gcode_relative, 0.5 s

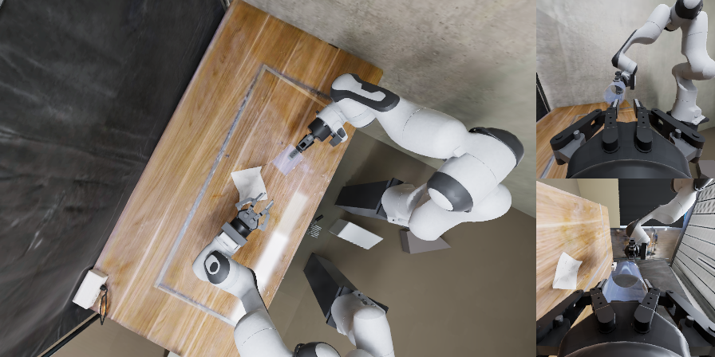R 491 -191 276, 35 93 -9, 2 9 100, 67. L 507 -16 284, -29 -96 2, -96 29 0, 30. Camera 502 -31 1392, 3 -5 -100, -90 -43 0

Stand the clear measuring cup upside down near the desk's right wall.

T1 G91 G1 X-4.5 Y-69.4 Z-18.4 A-13.0 B4.6 C-0.7 S27.0
T2 G91 G1 X10.7 Y29.3 Z0.5 A0.0 B-0.1 C0.2 S73.4
